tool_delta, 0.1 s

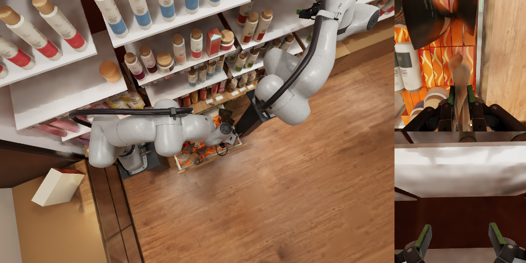R 549 727 838, -33 53 78, -92 1 -39, 91. L 149 1276 254, 0 100 0, 39 0 -92, 23. Camera 1120, 0 97 25, 100 1 0

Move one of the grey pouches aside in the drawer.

L498504504500499500527
